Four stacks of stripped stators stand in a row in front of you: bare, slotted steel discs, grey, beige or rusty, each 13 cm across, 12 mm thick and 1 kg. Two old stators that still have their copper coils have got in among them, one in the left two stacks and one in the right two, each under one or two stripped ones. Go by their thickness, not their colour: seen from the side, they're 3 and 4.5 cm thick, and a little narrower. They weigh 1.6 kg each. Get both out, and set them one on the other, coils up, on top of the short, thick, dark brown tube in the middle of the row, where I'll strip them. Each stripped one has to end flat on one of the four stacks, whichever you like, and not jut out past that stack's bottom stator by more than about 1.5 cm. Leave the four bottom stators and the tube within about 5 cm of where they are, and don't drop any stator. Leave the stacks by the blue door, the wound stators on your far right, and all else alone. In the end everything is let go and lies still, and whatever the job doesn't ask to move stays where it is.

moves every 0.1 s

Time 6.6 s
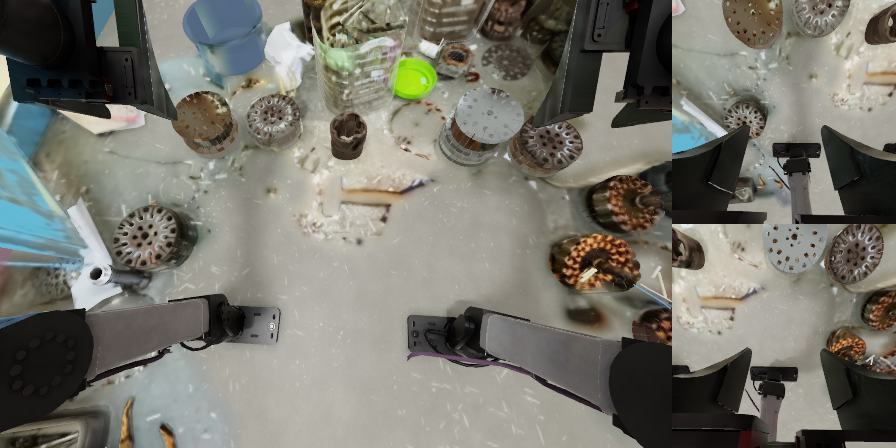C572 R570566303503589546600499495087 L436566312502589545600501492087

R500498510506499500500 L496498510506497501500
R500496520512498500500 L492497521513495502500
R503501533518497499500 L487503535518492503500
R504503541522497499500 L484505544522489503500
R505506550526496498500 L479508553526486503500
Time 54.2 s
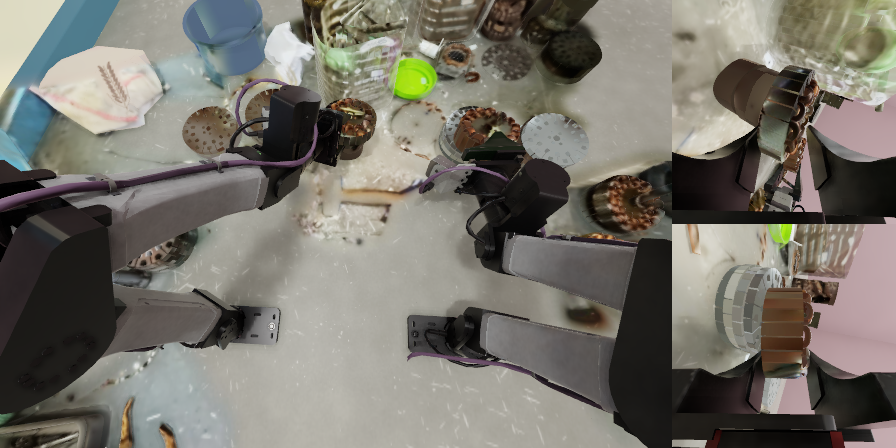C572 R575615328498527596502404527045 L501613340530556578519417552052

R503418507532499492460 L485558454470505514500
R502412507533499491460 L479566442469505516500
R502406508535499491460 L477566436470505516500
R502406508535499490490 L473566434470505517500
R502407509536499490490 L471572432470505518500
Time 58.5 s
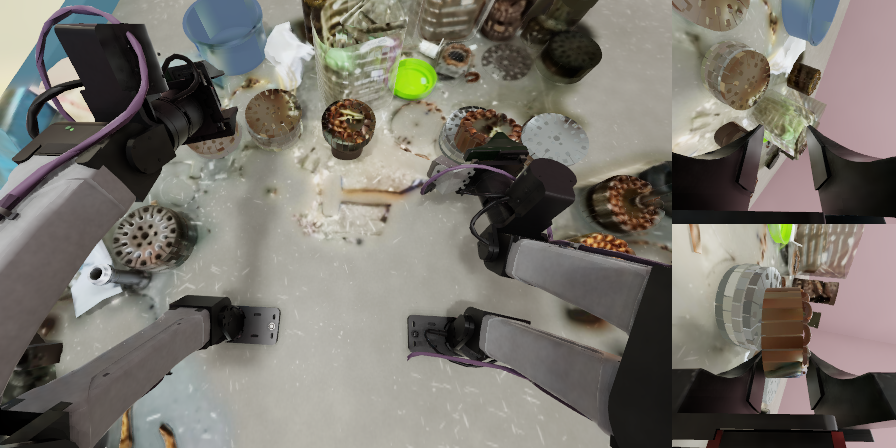C572 R575614327497528596502404528045 L449588339492557582490418556051

R502414512536500491490 L499534485486501502500
R502413512536500491490 L500528487488501502500
R502413512536500491490 L500527487489501502500
R502413512536500492490 L500526488489501502500
R502413512536500492490 L500526488489501502500
R504404512536500491490 L500526488489501502500
R505395513537501490490 L500526488490501502500
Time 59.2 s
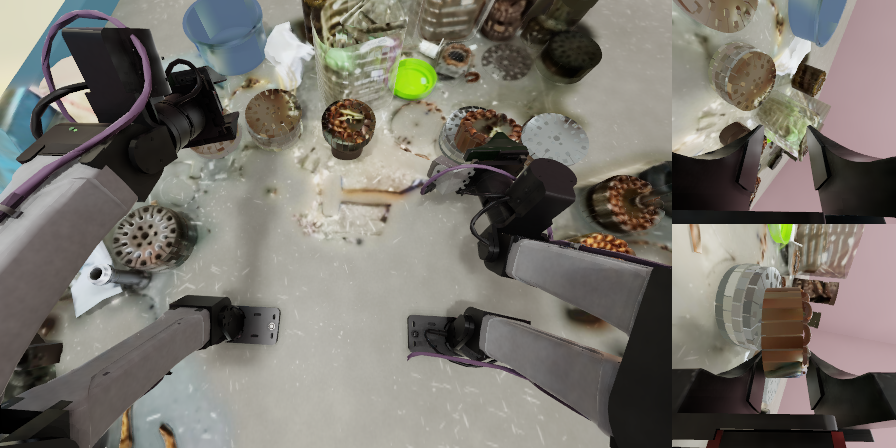C572 R575614326497528596502404528045 L449589339492559580490419558051

R505386512538501491490 L500525488490501502500
R505378511539500491490 L500523489491501501500
R504373510541500491490 L500519491492501501500
R504372508541500491490 L500518491492500501500
R497382509540499491490 L500518491492500501500
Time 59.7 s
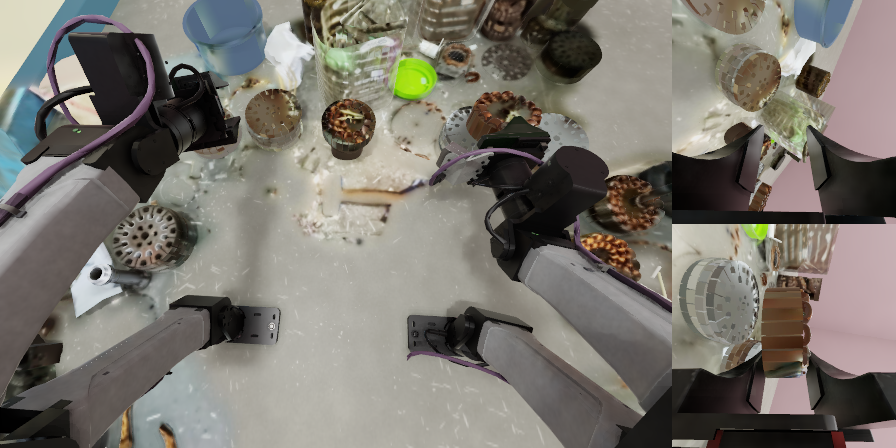C572 R576601327498522598501402522045 L449591338491560579491420560051

R491392510538497492490 L500517491492500501500
R482410516534495494490 L500517492493501501500
R475424522530493495490 L500516492493501501500
R463421525532490496490 L500516492493501501500
R456415527534489497490 L500516492493501500500
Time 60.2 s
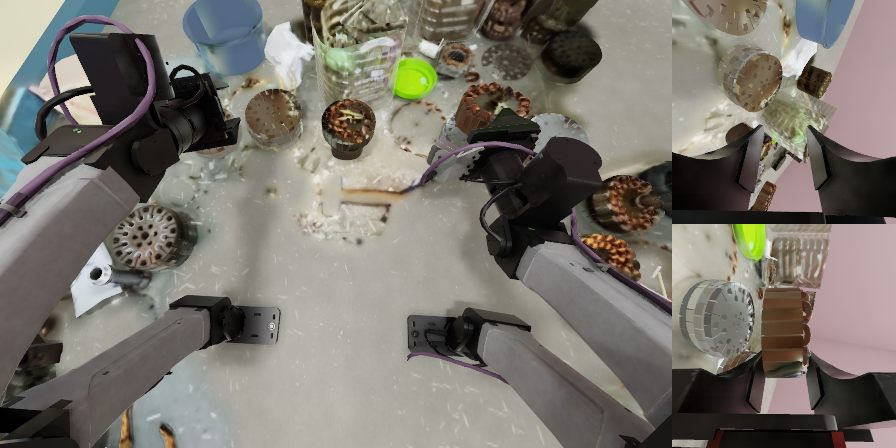C572 R568600329490523597499403523045 L449591338491561579491421560051

R448407526537487498490 L500516492493500500500
R443400525540486500490 L500516492493500500500
R438399523540485503490 L501516492493501500500
R435400521540485505490 L501516492493501500500
R434402516540485507490 L501516492493501500500
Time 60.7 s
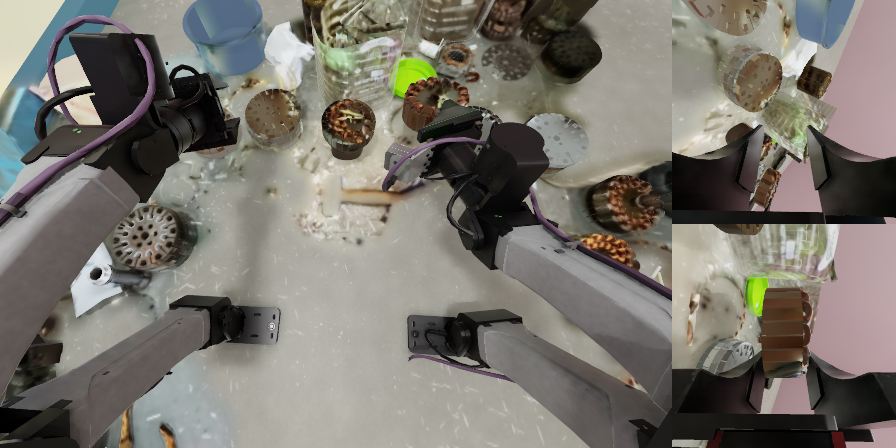C572 R543600333467524591493403523045 L449591338491561579491421560051

R434403514539485510490 L501516492493501500500
R437402512539487512490 L501516492493501500500
R441399512540488514490 L501514493494500500500
R449398513539491515490 L501511494496501500500
R455403513537492516490 L501506497
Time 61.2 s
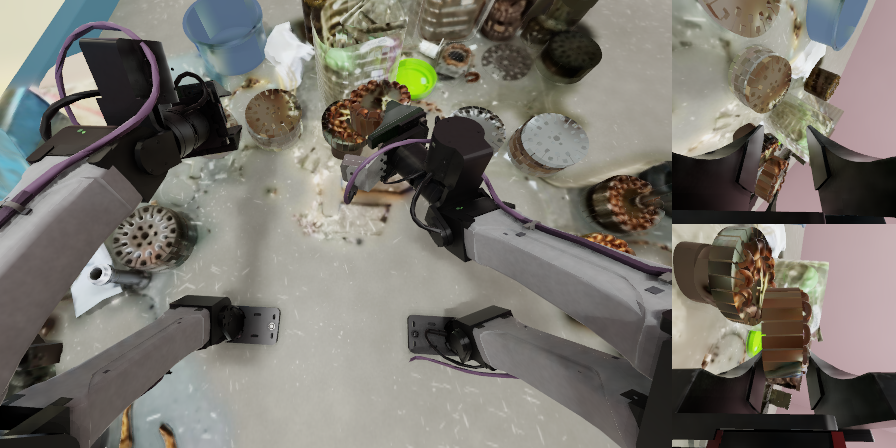C572 R519600333448525582488403522045 L449595336491565576492424564051

R461413517532495514490 L501503498
R464421522528496512490
R466420526527497511490
R467420528526498510490
R471417526528499510490
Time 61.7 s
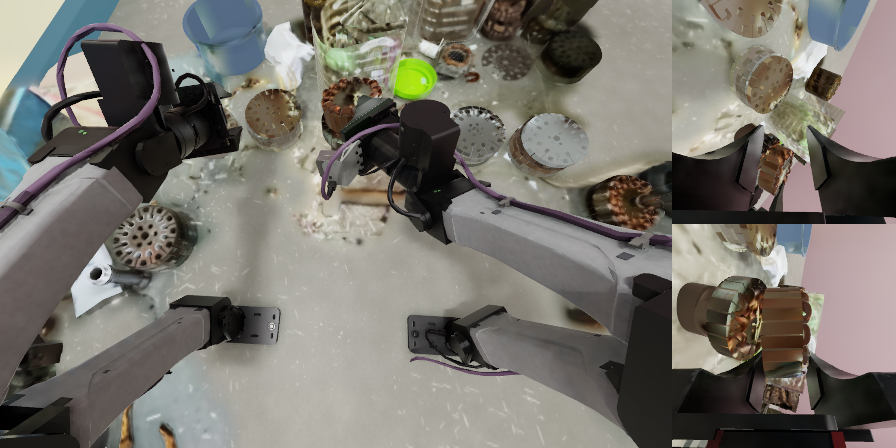C572 R507599337442528576484404524045 L449595336491565576492424564051

R474416524529499511490
R482418521530500512490
R487420519530501513490
R490420517530502514490
R490420517530502514490
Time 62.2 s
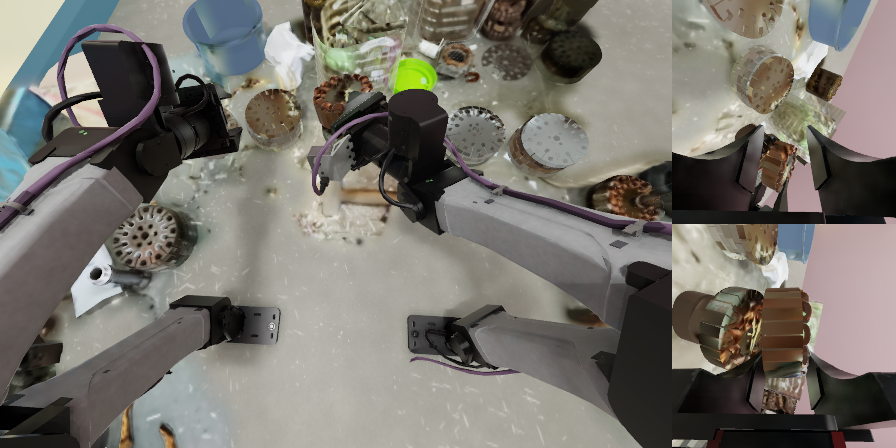C572 R504599338441531575482405525045 L448596336491565575492424565051

R490419517530502514490
R490418517531502515490
R490417517531502515490
R490417517531502515490
R493408518535502517490
R496399518539502519490
R500404519538503518490
R501410519538504518490
R501426519533504516490
R500442518528504513490
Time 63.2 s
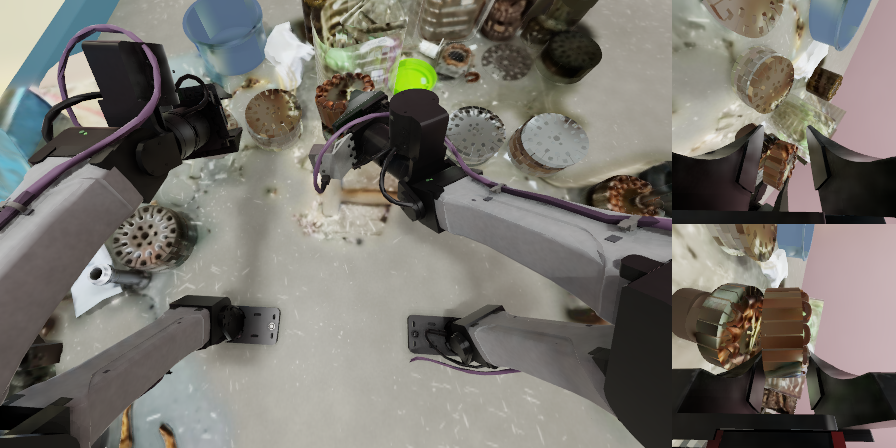C572 R505599339442530576482405524045 L449596336491565575492424565051

R500470513518503509490
R501497509509503506490
R501507505505502504490
R502517501501502502490
R502512499501501501490
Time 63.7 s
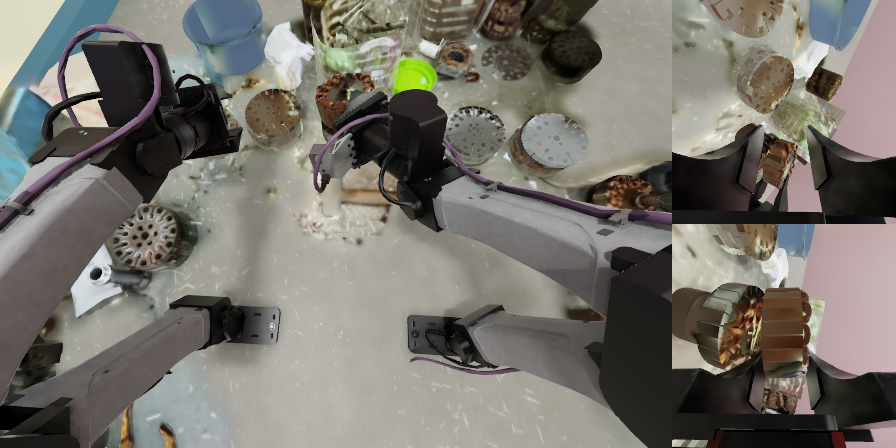C572 R505600340442530576482405524045 L449596336491565575492424565051

R502507499502500501490
R502507499
R502508499
R502508499
R502508499
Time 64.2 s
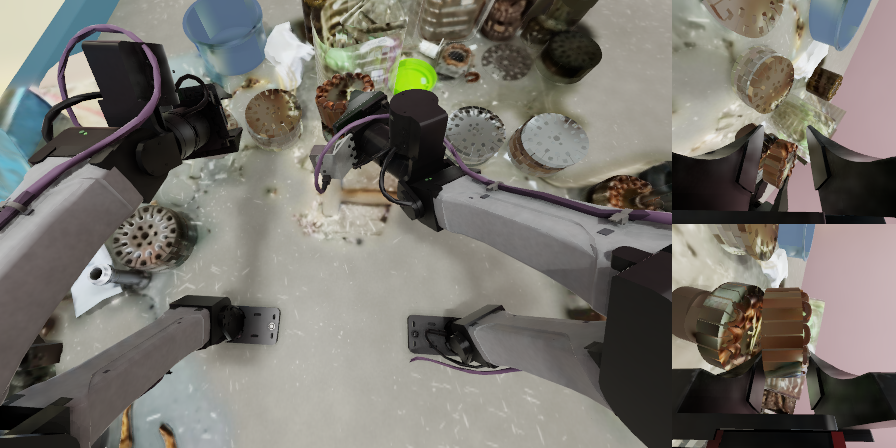C572 R505600340442530576481405523045 L449596336491565575492424565051

R502508499
R502508499
R502507499501501502490
R501507499
R501506500
R501507500
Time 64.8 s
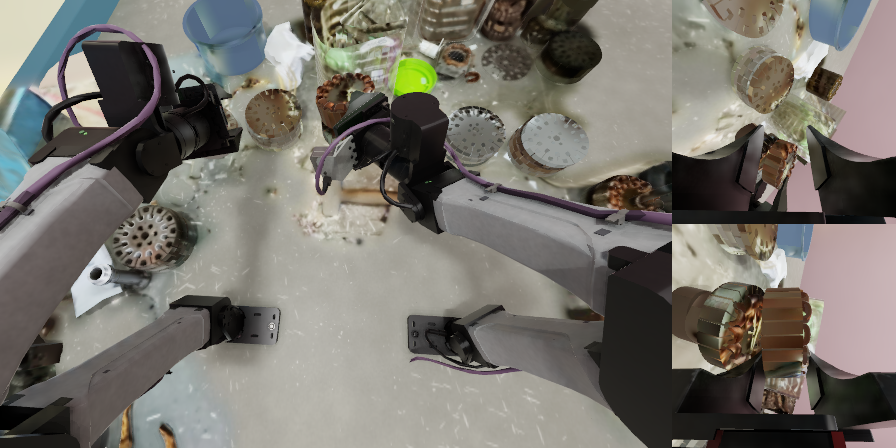C572 R506600339442529576482404522045 L449596336491565575492424565051

R501507500
R502521499494502499530
R503535497487503495530
R505553491479504491527
R508572484471504487500
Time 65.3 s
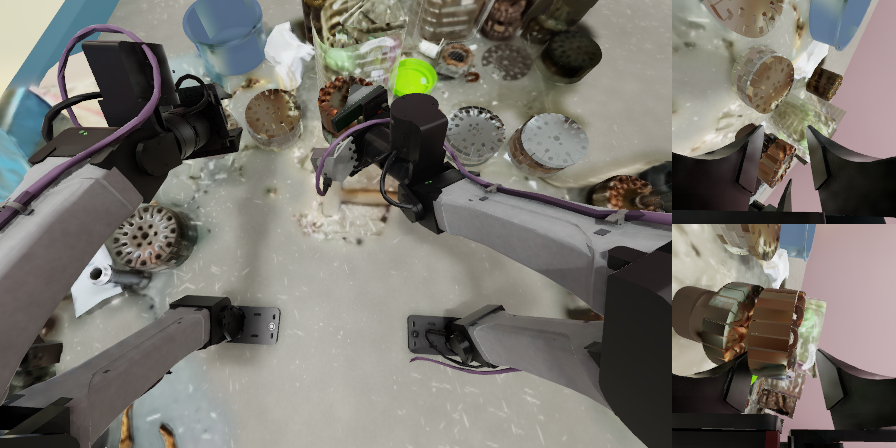C572 R506602339442531575481405524075 L449596336491565575492424565051

R507569482469503484500
R509565481468503481500
R511572478462503476500
R513579474457502473500
R514579472459502475500
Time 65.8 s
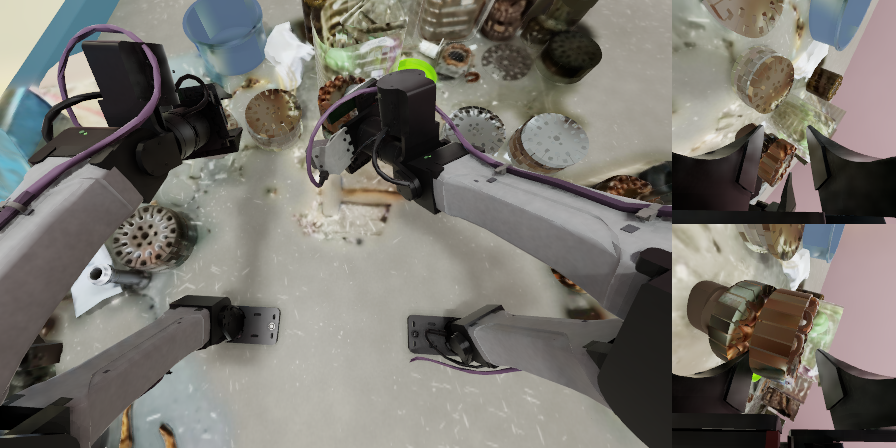C572 R505603340447548570471412538075 L449596336491565575492424565051

R515578471462502477500
R519569464466503480500
R523561459468503482500
R529567451466504481500
R535572443464504481500
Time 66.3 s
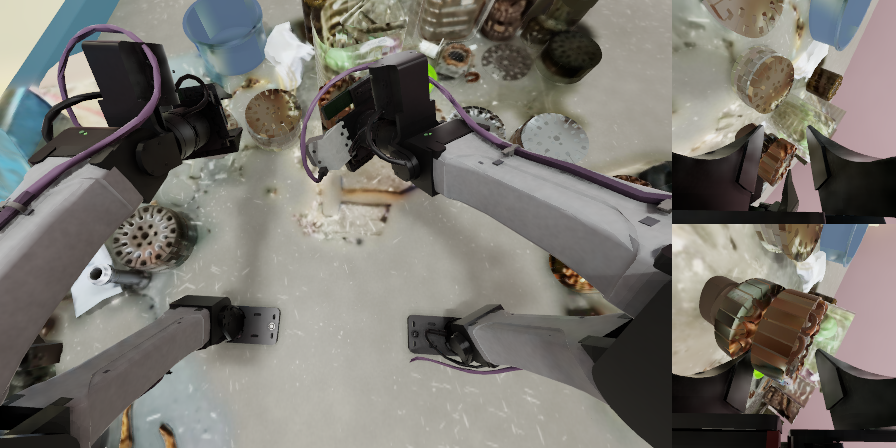C572 R506604339450558565463418544074 L449596336491565575492424565051

R539576436462505481500
R541580431460505481500
R540580430461505482500
R540579430461505483500
R536569436463504484500
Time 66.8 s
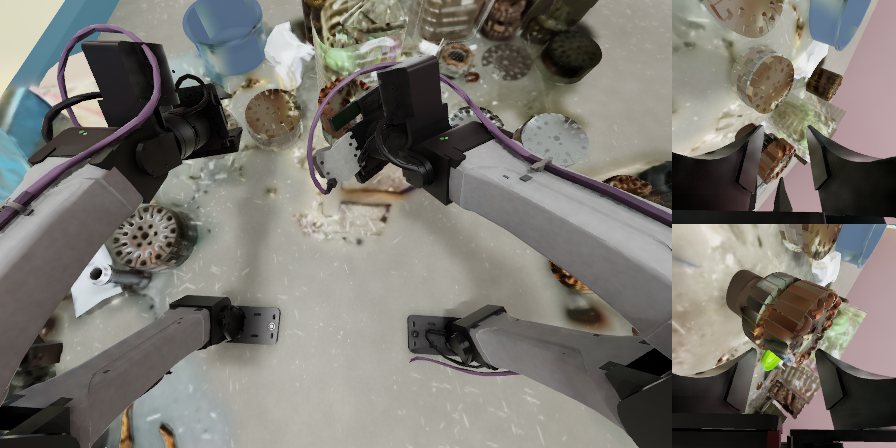C572 R510605333453564561460423550074 L449596336491565575492424565051

R533557442465504485500
R531550444466504486500
R529545445467503488500
R533529457473506491500
R538516466478509493500
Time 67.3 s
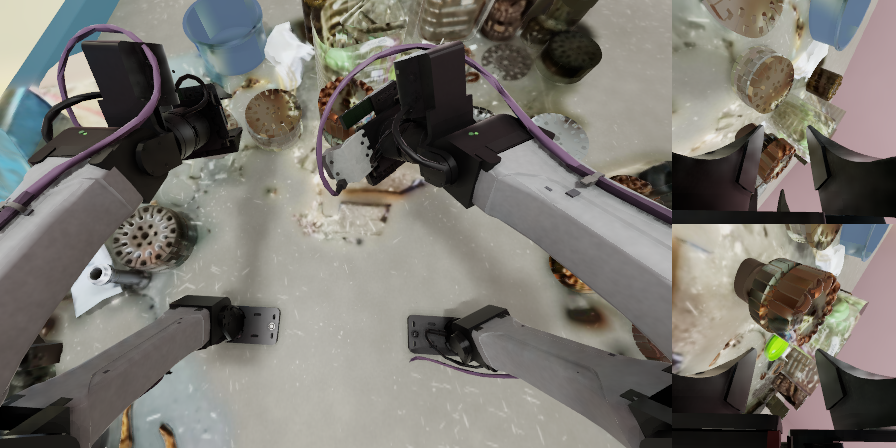C572 R516598330455565561460424552074 L449596336491565575492424565051

R541505475483511495500
R540501480485512496500
R532506483486510497500
R525512486487508497500
R517534482481505496500
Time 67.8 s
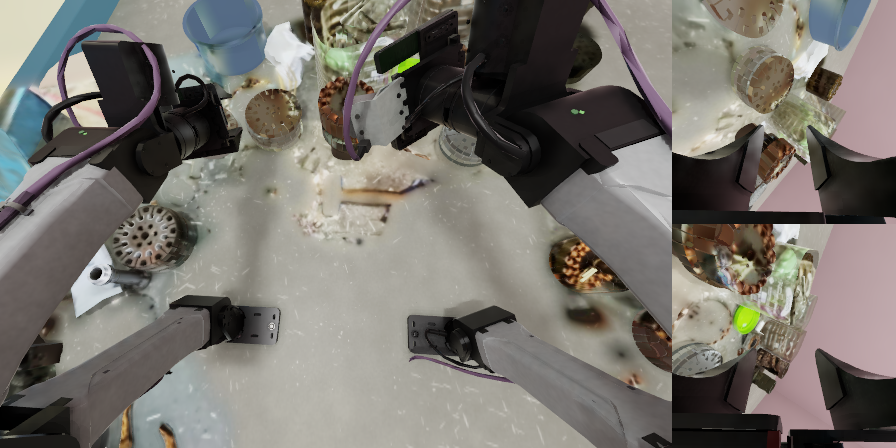C572 R525573333458548577470413539074 L449596336491565575492424565051

R512550481477504495500
R508559481475503494500
R506562481474503494500
R506562481474503495500
R506562481474503495500
R506562481474503495500
R506562481474503495500
R506562481474503495500
R507561481474503495500
R506561481474503495500
R506561481474503495500
R506561481474503495500
R506561481474503495500
R506562481474503495500
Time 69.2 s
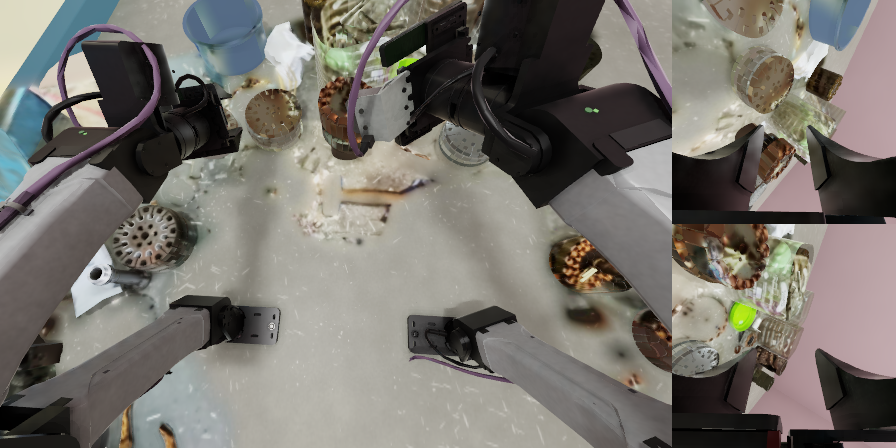C572 R526573333459548577471412539074 L449596336491565575492424565051

R507559480475503494500
R507552479478502494500
R507546478480501494500
R507546479480501494500
R507545479480501494500
R507545479480501494500
R507545479480501494500
R507545479480501494500
R507545479481501494500
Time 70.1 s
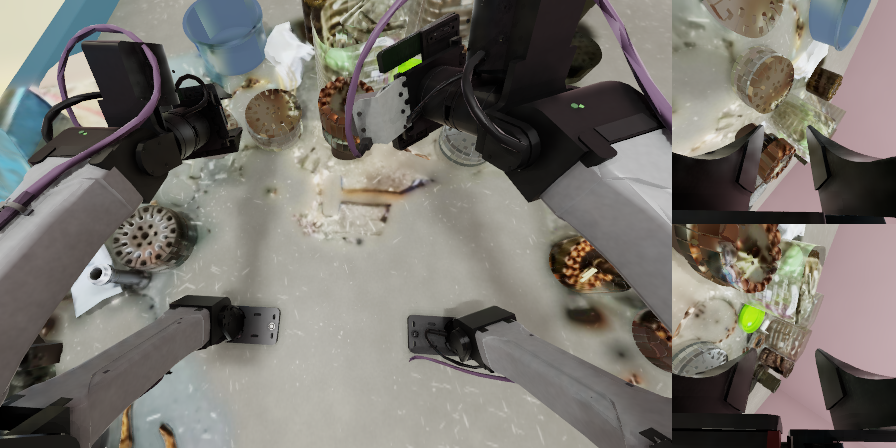C572 R526577333459552575471415543074 L449596336491565575492424565051

R506542480482501495500
R506539480483501495500
R506539480483501495500
R507539480483501495500
R507539481483501495500
R506539480483501495500
R506539480483501495500
R506539480483501495500
R507539481483501495500
R507539480483501495500
R506539480483501495500
R506539480483501495500
R506539480483501495500
R507539481483501495500
R507539481483501495500
R507539481483501495500
R506539480483500495500
R506539480483500495500
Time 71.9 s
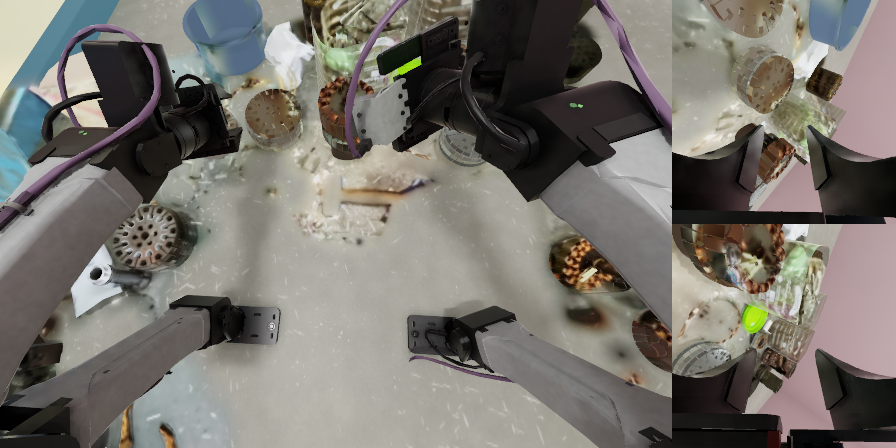C572 R526577333460553574472415545074 L449596336491565575492424565051

R506538481484500495500
R506536482485501495500
R506535483485501495500
R506534483485501495500
R506533483485501495500
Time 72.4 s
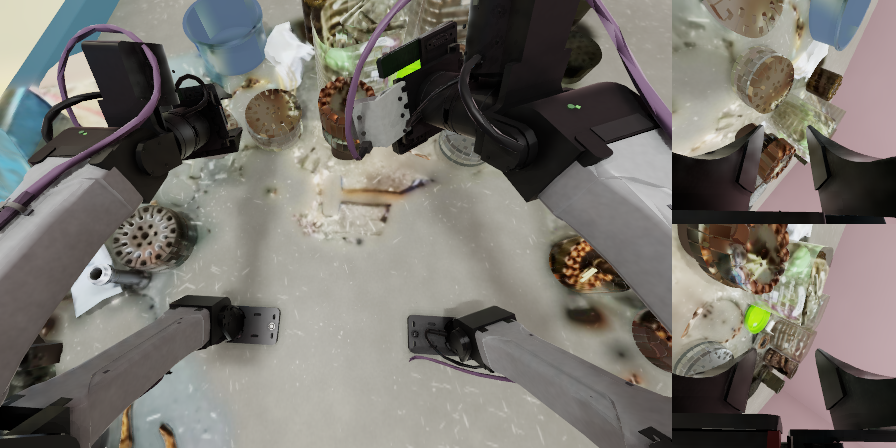C572 R526579333460554574471416546074 L449596336491565575492424565051

R505533483485500495500
R505532483486500496500
R506531484486500496500
R505530484487501496500
R505530484487501495500
R505530484487501495500
R506530484487501496500
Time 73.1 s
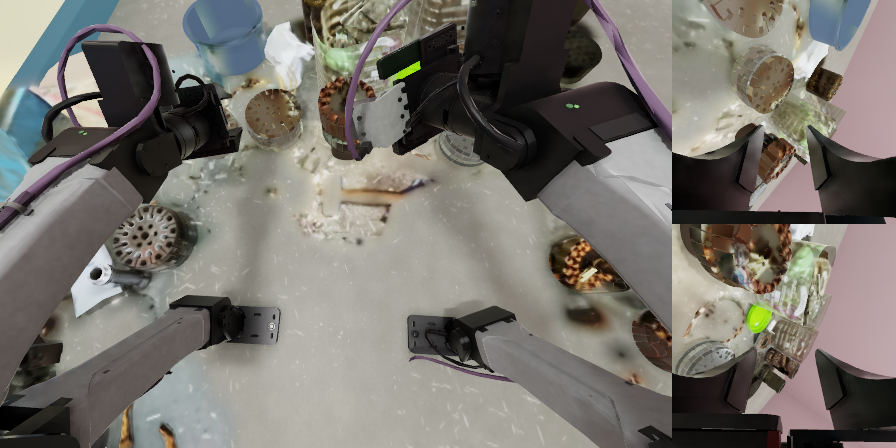C572 R527579332460555573471417547074 L449596336491565575492424565051

R506530484486500496500
R506530484486500496500
R505530484487500496500
R504530484487500496500
R504530484487500496500
R505530484487500496500
R505530484487500496500
R505530484487500496500
R504530484487500496500
R504530484487500496500
R504528484487500496500
R505526485488500496500
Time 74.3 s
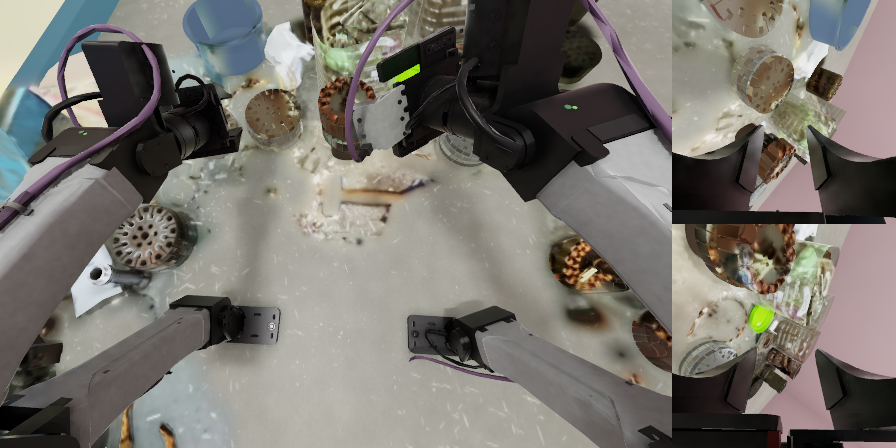C572 R527580332461556573471417548074 L449596336491565575492424565051

R505526485488500496500
R504525486489500496500
R504525486489500496500
R504525486489500496500
R505524486489500496500
R505525486489500496500
R505524486489500496500
R504524486489500496500
R504524486489500496500
R504524486489500496500
R505524486489500496500
R505524487489500496500
R504523488490500497500
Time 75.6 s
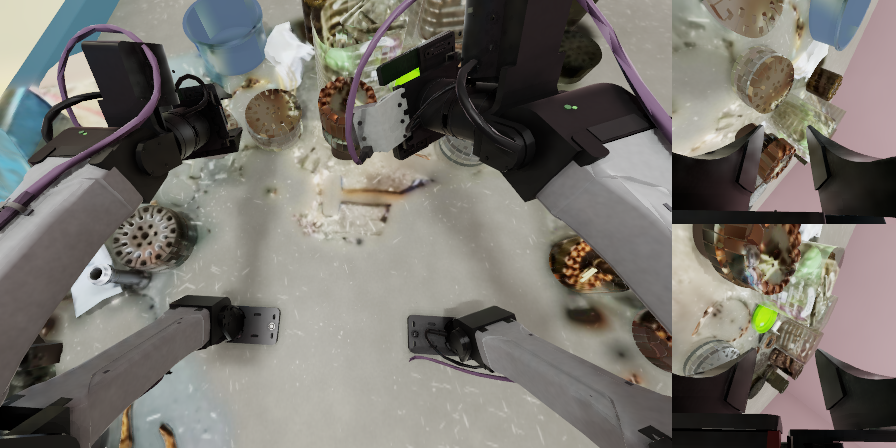C572 R527581331461558571470419550074 L449596336491565575492424565051

R504521488491500497500
R503520488491500497500
R503519489491500497500
R503518489491500497500
R504518489491500497500
R504517490492500497500
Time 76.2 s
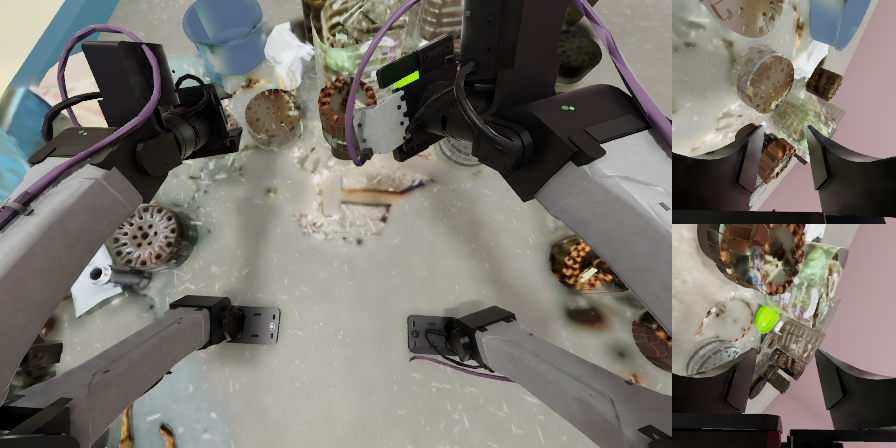C572 R527583331461559571470419551074 L449596336491565575492424565051

R503516490492500497500
R503516490492500497500
R503516490492500497500
R504516490492500497500
R504516490492500497500
R503516490492500497500
R503516490492500497500
R503516490492500497500
R504516490492500497500
R503516490492500497500
R503516490492500497500
R503516490492500497500
R504516490492500497500
R504515490492500497500
R503514491493500498500
R503512492494500498500
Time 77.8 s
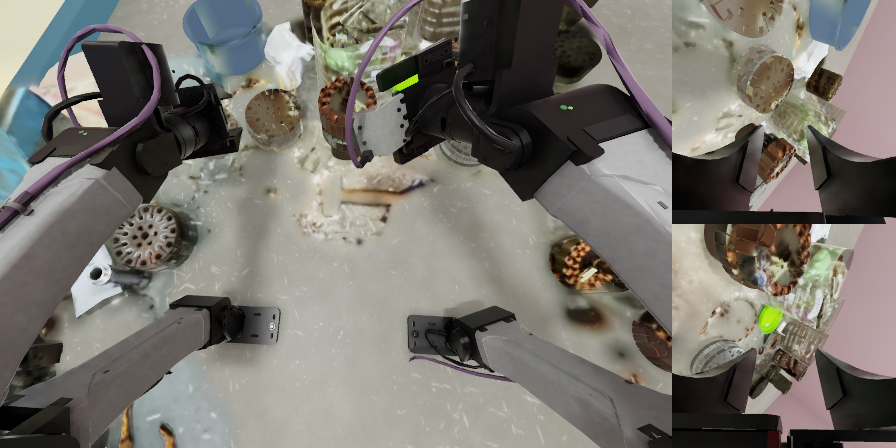C572 R527584330462561569469421553074 L449596336491565575492424565051

R503511492495500498500
R502511492495500498500
R502511492495500498500
R502511492495500498500
R503511493495500498500
R503511493495500498500
R503511493495500498500
R502511492495500498500
R502511492495500498500
R502510493495500498500
R503510494495500499500
R503510494495500499500
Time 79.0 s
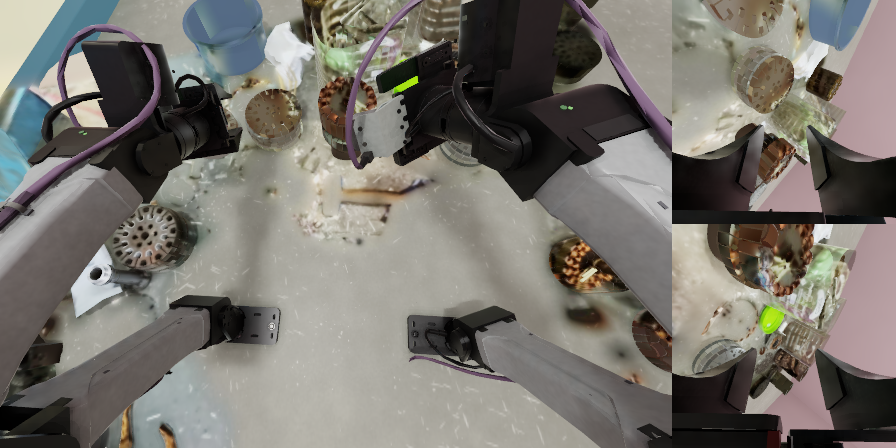C572 R527584330462562569469421553074 L449596336491565575492424565051

done
